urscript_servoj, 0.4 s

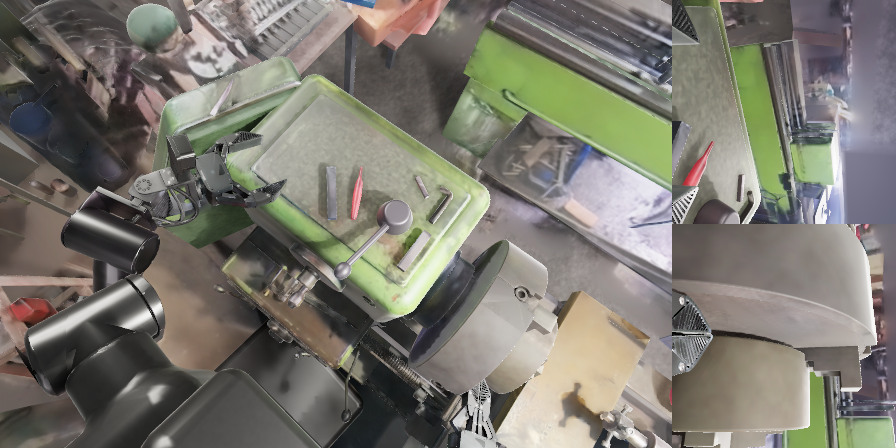R joints 124 -99 -57 -110 -61 -44 -16, 385 -267 -83, 83 44 -34, 42 -90 -12, 0. L joints 22 7 51 -160 26 62 -40, 372 341 134, 93 -25 -28, -26 -97 0, 103. Camera 220 16 794, 20 22 -96, 73 -68 0
servoj([2.1618, -1.7203, -1.0010, -1.9221, -1.0581, -0.7763, -0.2827]) # right
rq_move(255) # right
servoj([0.3879, 0.1261, 0.8979, -2.7966, 0.4556, 1.0778, -0.7049]) # left
rq_move(0) # left

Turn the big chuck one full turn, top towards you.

servoj([2.2355, -1.7978, -0.9668, -1.8085, -1.0352, -0.8560, -0.3143]) # right
